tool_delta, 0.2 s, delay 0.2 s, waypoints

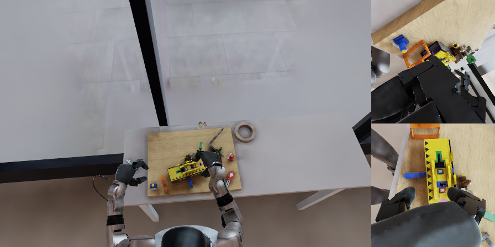R 31 1061 376, -54 84 -9, -24 -5 97, 53, tips -14 43 129, -15 106 126, -47 34 57. L -198 1030 338, 82 57 10, 19 -43 88, 28, tips 25 59 120, 29 96 126, 51 33 44. Camera 1173, -2 87 49, 100 2 0

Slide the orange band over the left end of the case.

R472480456476511494506t500500500 L496498514520507515497t500500500i500500500
